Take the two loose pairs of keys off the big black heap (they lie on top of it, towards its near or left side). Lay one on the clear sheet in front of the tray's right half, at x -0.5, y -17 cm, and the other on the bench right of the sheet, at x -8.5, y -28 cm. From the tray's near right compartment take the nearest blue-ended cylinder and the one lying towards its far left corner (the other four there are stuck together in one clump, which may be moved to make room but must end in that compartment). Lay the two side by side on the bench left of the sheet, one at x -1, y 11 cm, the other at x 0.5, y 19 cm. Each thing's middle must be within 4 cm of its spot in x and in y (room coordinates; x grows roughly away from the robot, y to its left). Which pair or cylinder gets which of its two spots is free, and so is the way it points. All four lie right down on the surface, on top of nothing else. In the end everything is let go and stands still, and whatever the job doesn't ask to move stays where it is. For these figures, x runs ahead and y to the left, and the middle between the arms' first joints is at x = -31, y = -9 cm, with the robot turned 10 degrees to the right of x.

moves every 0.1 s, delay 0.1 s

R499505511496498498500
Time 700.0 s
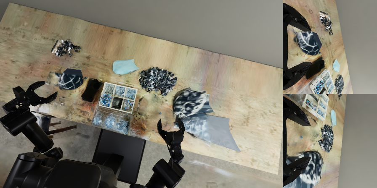C580 R542732254496556582600502504103e509722140 L360733301548558566580501440104e370727193

R497511521492497497500
R494517541486493494487
R492523555482490493487
R493522564481487492479
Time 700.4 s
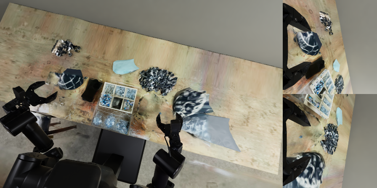C580 R540741267494572569599498511095e524720156 L360733301548558566580501440104e370727193

R493523566479486492485
R494523567479486493481
R490525568478486494487
R496519561481487495484
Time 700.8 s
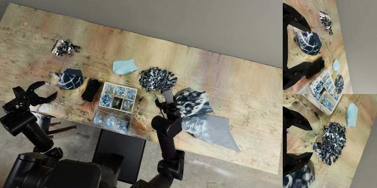C580 R536754292489590541594497533074e537709191 L360733301548558566580501440104e370727193

R498513553485489496490
R500508537490493497491
R499505525493495499495
R500502513496498500500
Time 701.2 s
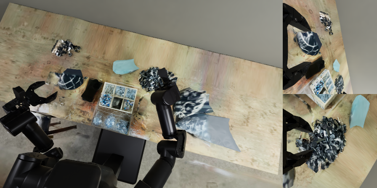C580 R535759307488596524590500544063e535696214 L360733301548558566580501440104e370727193

R500499505
hold
hold
hold
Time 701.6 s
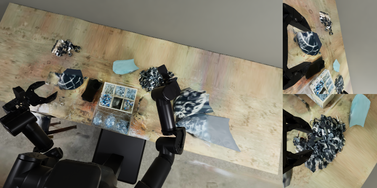C580 R535759309488597523590500544062e533693218 L360733301548558566580501440104e370727193

R497506500495499497500
R496511501491499495500
R496513504493499496500
R499514504496500497500
R500514502
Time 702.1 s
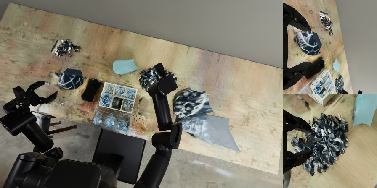C580 R534765309493599513589500545062e527689224 L360733301548558566580501440104e370727193

R498511502
R499506501
R499502500
R500501500500500500460
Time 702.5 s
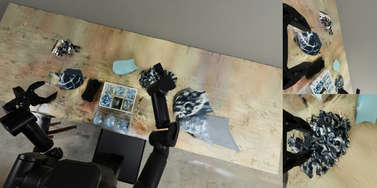C580 R534767309494599513589500545062e524689225 L360733301548558566580501440104e370727193

R500501500500500500460
R500501499499500500460
R500503498499500500460
R500503498499500500460
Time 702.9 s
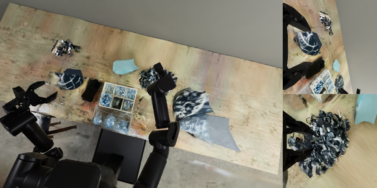C580 R534767310494599513589500545047e524689226 L360733301548558566580501440104e370727193

R500503498500500500460
R500492498
R500481498
R502472501
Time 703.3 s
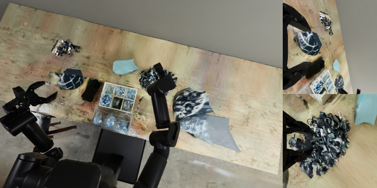C580 R533765309493599512589501545047e525688225 L360733301548558566580501440104e370727193

R502470502
R502481502
R502493502
hold
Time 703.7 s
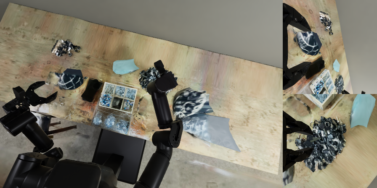C580 R533756310493599513589500545047e528686225 L360733301548558566580501440104e370727193

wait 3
R496500490499494499490
R489501480499487499490
R480504463499476498490
R473505451498468497490
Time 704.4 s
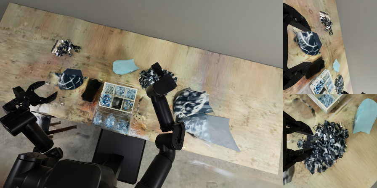C580 R530755304493599511582499557047e534688220 L360733301548558566580501440104e370727193

R468506442497463497490
R466505440498461498490
R466505439498461499490
R466505438498461500490
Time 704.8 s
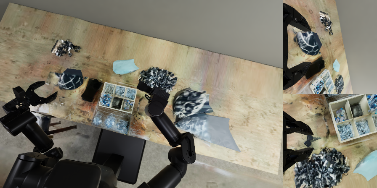C580 R517757282492600505542499591047e549690204 L360733301548558566580501440104e370727193

R466505439498461501490
R466504438498462501490e521487471
R465504439498462502490e518486475
R466503441499461502490
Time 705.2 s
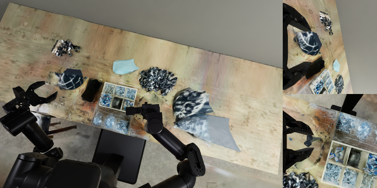C580 R503758257490599498486501599047e558688191 L360733301548558566580501440104e370727193

R471511448499467503490
R476518455499473503490
R486524472499484501490
R493527486499493501490
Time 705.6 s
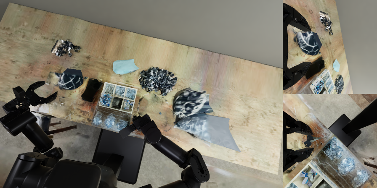C580 R492764237489599492444500583047e561686184 L360733301548558566580501440104e370727193

R497522495
R499516497
R499508499500499500514
R499503499500499500513
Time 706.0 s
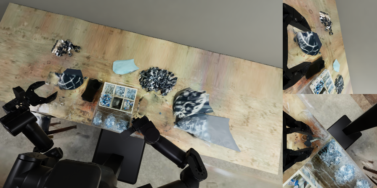C580 R492771236489599492442500581047e560688184 L360733301548558566580501440104e370727193

R499501500500500500511
R499501500500500500505
hold
hold
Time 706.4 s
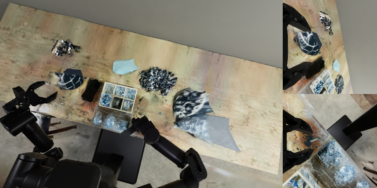C580 R492771236489599492442500581058e560688184 L360733301548558566580501440104e370727193

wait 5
R500488500
R500477500
R501467507
R503463510501501499500
R508474527502503498500
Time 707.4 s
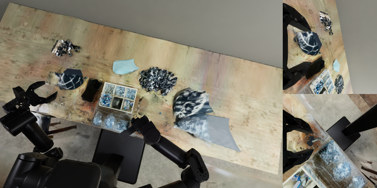C580 R492760237490599491442502582058e560686186 L360733301548558566580501440104e370727193

R511487540503504497500
R515496554503505495500
R517498563503506494500
R518499568504507494500
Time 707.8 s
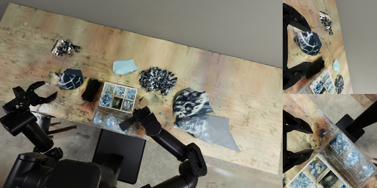C580 R498758257496600494448503586058e556686195 L360733301548558566580501440104e370727193

R519499568504507494500
R519500567503506494500
R519500567503506494500
R519500567504507494500
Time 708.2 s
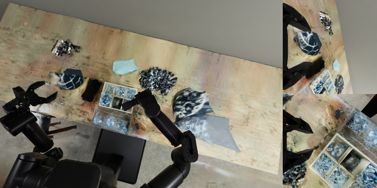C580 R505759284504600499457502590058e546685211 L360733301548558566580501440104e370727193

R519499566504507494500
R516499557503506495500e466484537
R514498550503505495500
R511497535502503496500
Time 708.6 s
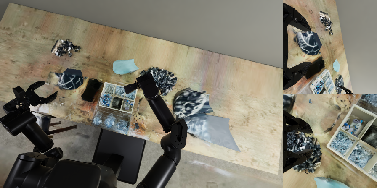C580 R510760305510599503464501593058e535682223 L360733301548558566580501440104e370727193

R507497524502502498500
R504499511
R501499504
hold
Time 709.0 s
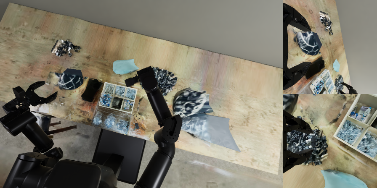C580 R513759313513599505467500594058e528679229 L360733301548558566580501440104e370727193

hold
hold
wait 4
R502507500500499500500
R505514501499497500500
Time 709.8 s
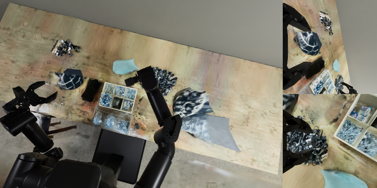C580 R513760314513599506466499594058e527679229 L360733301548558566580501440104e370727193

R505517499
R503515499
R501512499
R502511499
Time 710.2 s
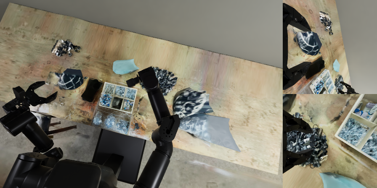C580 R514765314513599505464500593058e524680230 L360733301548558566580501440104e370727193

R501507499
R500503498
R500501499500500499460
R501501499500500499460
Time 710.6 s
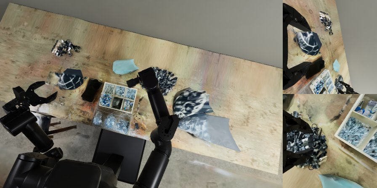C580 R514767314513599505464500593050e523680230 L360733301548558566580501440104e370727193

R501501499500500500460
R501502498500500500460
R501502498500500500460
R501502498499500500460
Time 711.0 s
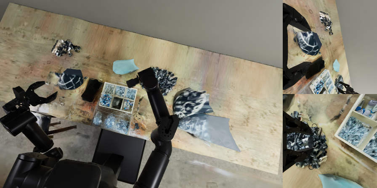C580 R514767314513599505463500593048e524680230 L360733301548558566580501440104e370727193

R501491498
R501479498
R500471501
R500470502
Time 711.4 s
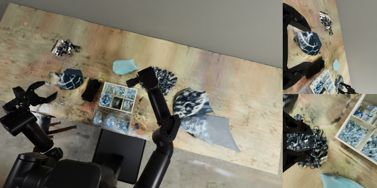C580 R514762313514599504463501593048e526679230 L360733301548558566580501440104e370727193

R500482502
R501493502
hold
hold
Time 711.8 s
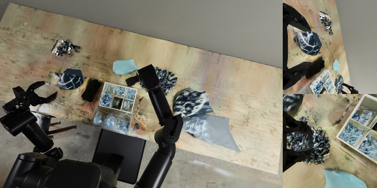C580 R514756314514599505463501593048e530678228 L360733301548558566580501440104e370727193

R494499492502503502490
R487499484503505503490
R474501469505506505490
R465501460506508507490
R459502452507510508490
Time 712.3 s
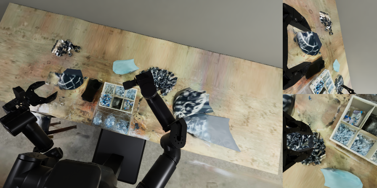C580 R506755304508599511474491596048e537683220 L360733301548558566580501440104e370727193

R456501450507511509490
R453501447506510510490
R455501448507510510490
R454501448506511511490
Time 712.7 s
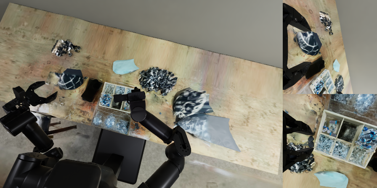C580 R491754287500598521490480597048e543691210 L360733301548558566580501440104e370727193

R454502446505511511490
R454502448505510511490
R453502447504509511490
R459503453503508510490
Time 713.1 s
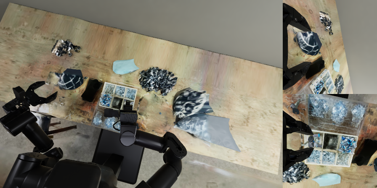C580 R473753266489594533514469594048e539703201 L360733301548558566580501440104e370727193

R463504458502506509490
R475517471501504506490
R484532478498502504490
R494531488e487525456
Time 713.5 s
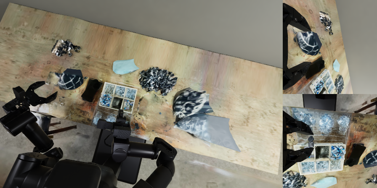C580 R463758255483591537522467592048e532713192 L360733301548558566580501440104e370727193

R498528494e487521458
R501524495
R500517496
R500507498500501501514
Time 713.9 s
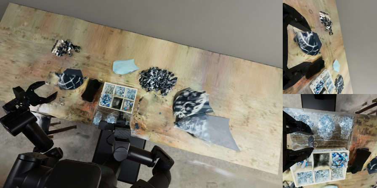C580 R462767254483592536522468592048e529719181 L360733301548558566580501440104e370727193

R500502498500501500507e496504491
R500500499500500500505e496503494
R499501499
hold
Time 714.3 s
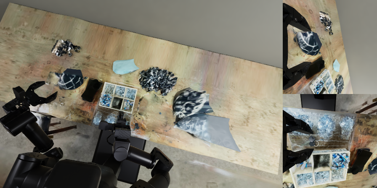C580 R462768253483592536523468592054e528720179 L360733301548558566580501440104e370727193

hold
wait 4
R501493497499499500500
R502485494499497500500
R503478495498489498500
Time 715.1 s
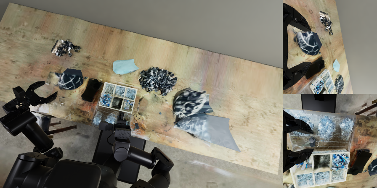C580 R462766252482592535522469593054e529719180 L360733301548558566580501440104e370727193

R504476495495483497500e520486514
R507478505495484497500e518484519
R508481511495487498500
R513490527492495497488
